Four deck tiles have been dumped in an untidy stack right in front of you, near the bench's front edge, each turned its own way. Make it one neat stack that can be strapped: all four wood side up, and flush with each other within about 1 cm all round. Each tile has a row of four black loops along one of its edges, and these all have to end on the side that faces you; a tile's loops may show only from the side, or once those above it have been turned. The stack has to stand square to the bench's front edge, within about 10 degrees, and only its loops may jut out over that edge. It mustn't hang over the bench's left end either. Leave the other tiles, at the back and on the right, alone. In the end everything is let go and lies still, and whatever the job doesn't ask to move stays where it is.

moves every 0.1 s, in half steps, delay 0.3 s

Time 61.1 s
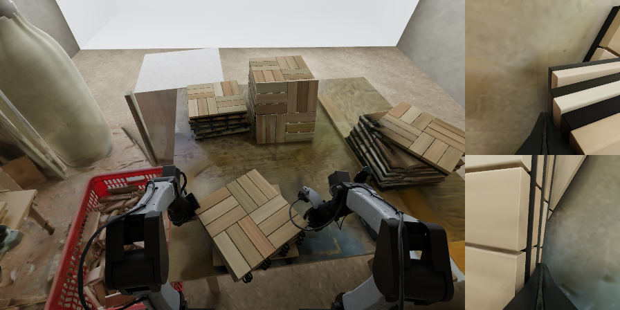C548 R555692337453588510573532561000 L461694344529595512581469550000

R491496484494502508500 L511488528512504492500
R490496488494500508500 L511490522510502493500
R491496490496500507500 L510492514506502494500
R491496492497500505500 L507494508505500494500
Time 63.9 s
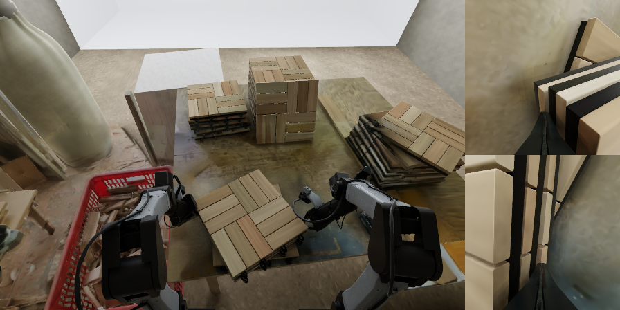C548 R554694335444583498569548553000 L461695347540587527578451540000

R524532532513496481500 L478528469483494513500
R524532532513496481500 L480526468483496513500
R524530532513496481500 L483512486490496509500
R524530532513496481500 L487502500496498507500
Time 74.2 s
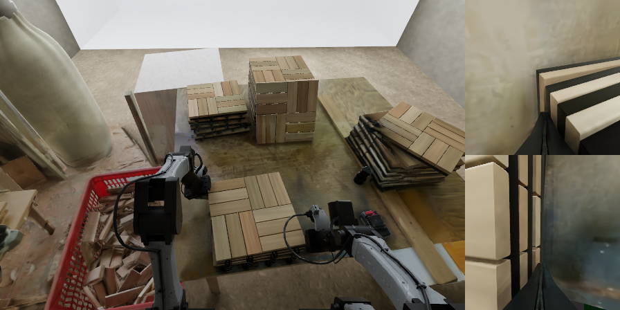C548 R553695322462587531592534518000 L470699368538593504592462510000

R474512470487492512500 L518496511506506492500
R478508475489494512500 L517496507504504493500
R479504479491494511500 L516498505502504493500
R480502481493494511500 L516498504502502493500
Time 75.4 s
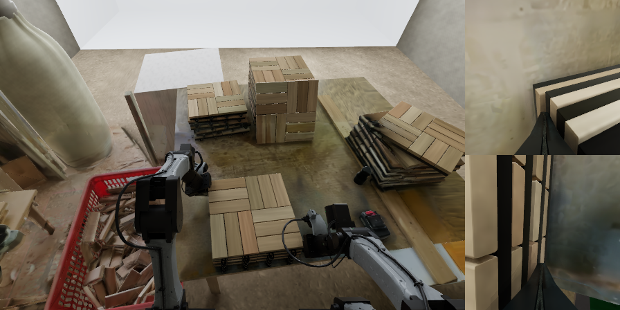C548 R551698318459588524591537518000 L471699371539592507592461506000

R492496502 L509500489
R503494503 L496498487
R511492507 L487498485
R516492510 L482496482
R521492513 L476496482
R524488518505498496500 L469496482
R528486523508500493500 L464494479494498502500
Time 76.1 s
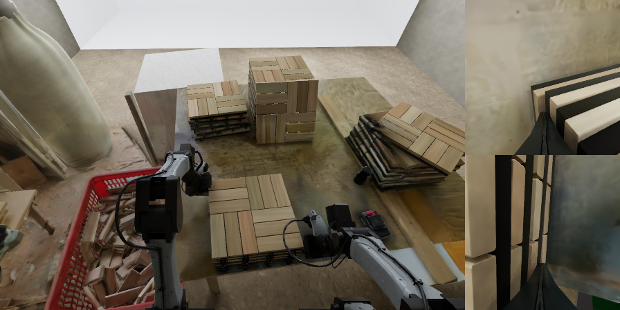C548 R551698317457587522590540517000 L471699372540591508591460505000

R533486527510500491500 L460494479493496504500
R537486533512502490500 L453494477494496506500
R535486533512502490500 L454496479492494509500
R536488535513504488500 L454496479492494509500
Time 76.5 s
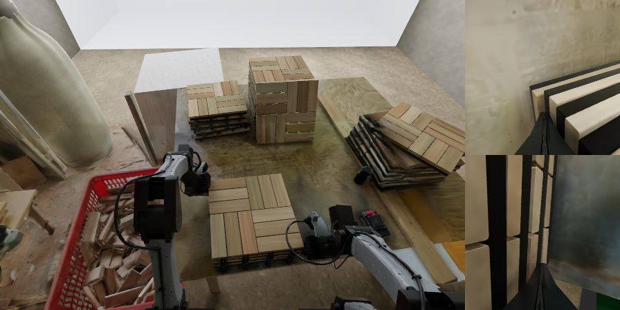C548 R551698315453586519588544517000 L471699372543590508590457502000

R534488536514504485500 L454498480491492511500
R534490538516504483500 L454498480491492513500
R534490538516504483500 L454498480491492513500
R534490538516504483500 L454498480491492513500
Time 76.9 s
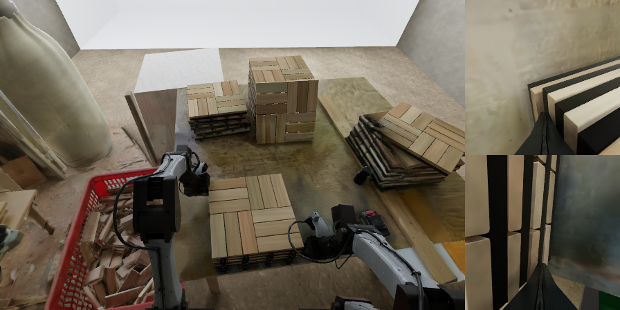C548 R551698314450585517586547518000 L471698371546589508589454501000

R534492536514506483500 L459498483494492514500
R529496527510504484500 L462500491496494514500
R525502520508504485500 L464498498500494515500
R519504513505502488500 L472500504502496514500
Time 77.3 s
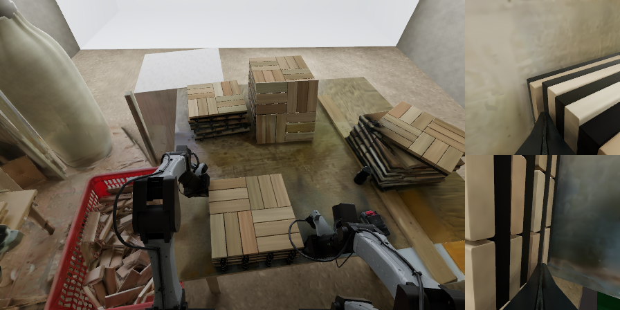C548 R552696316450585519587547519000 L471698369546588505588453502000

R512504507504502493500 L483500505503498511500
R507502504 L491500505502500508500
L495502504
L499502504
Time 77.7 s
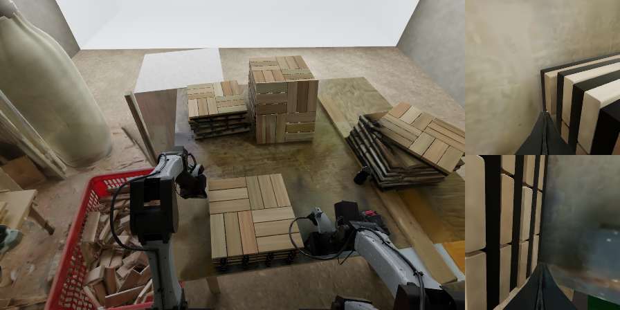C548 R554696318455587522589541519000 L467698368543590505590457505000

L501502504
L503500503
L503500503
L503500503
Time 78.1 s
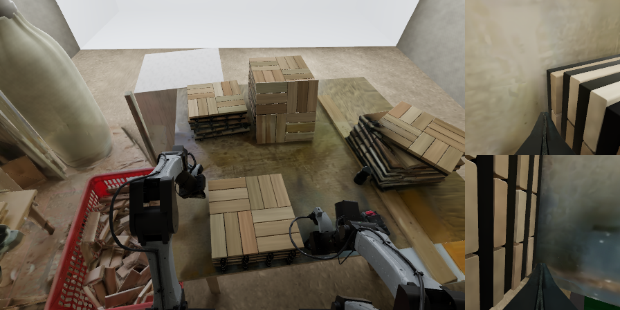C548 R555696319457587523590540519000 L466698368540591505591459505000

L503500503
hold
R497502497
hold
R525486499498500501540 L477486499499500498540
R551472501498500501540 L451472496499500498540
R544472501498498501540 L453472496499500498540
R540454502499494498540 L443454484502500501540
R539442497498494499540 L446438466504502505540
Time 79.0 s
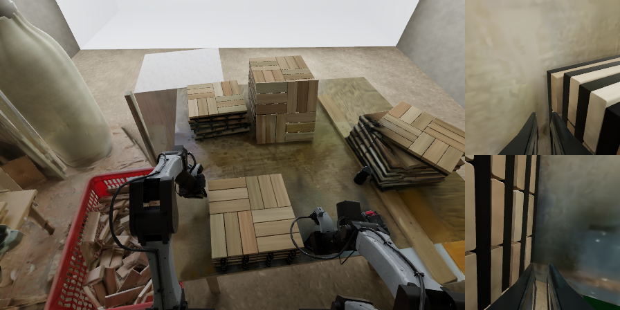C548 R558696319458587524590539518026 L465697369540591505591460505027

R539414505500500494533 L453406449512502513532
R528398510503504489517 L458384438518502519516
R517392507502506485507 L469382426520500523507
R516392504500510481500 L474394422518500524500
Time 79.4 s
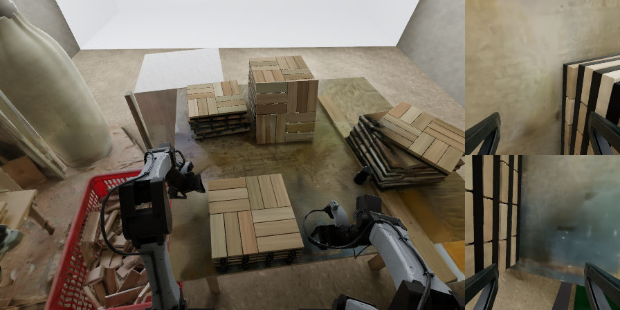C548 R566689322460587527592536517081 L457693368540591507591460506082

R516394504500512479500 L472406423514498525500
R518398505498514480500 L471412425514498525500
R520398504498516480500 L469410426514496525500
R523398508498518480500 L471410425514496525500
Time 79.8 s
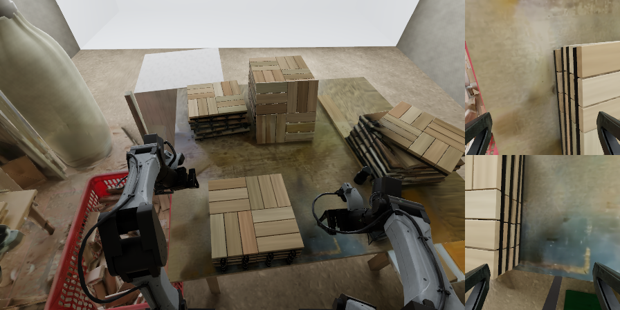C548 R572668328469587538595526517097 L452669359529593524595470500097

R524402509498520480500 L471408425514496525500
R524406509498520480500 L470404430514496527500
R526406511498520480500 L469396434516496526500
R526404511500520479500 L469392434519496528500
